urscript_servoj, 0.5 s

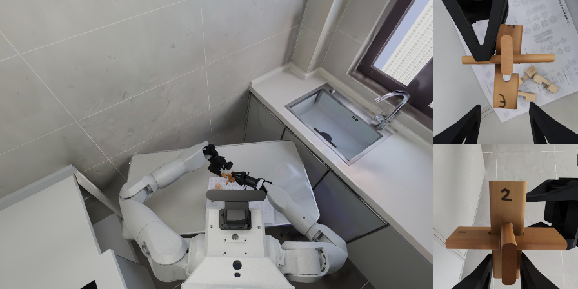R joints -12 -42 44 98 57 29 -12, 512 -18 172, 38 92 -1, 2 0 100, 27. L joints 56 42 -72 -98 2 23 77, 519 49 196, -19 -36 -91, -90 44 1, 49. Camera -110 38 1445, 55 3 -83, 2 -100 -2
servoj([-0.2112, -0.7244, 0.7699, 1.7112, 0.9895, 0.4995, -0.2117]) # right
rq_move(178) # right
servoj([0.9836, 0.7338, -1.2497, -1.7065, 0.0279, 0.4022, 1.3525]) # left
rq_move(115) # left

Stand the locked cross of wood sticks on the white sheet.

rq_move(206) # right
servoj([0.9856, 0.7024, -1.2724, -1.6808, 0.0136, 0.4059, 1.3537]) # left
rq_move(113) # left
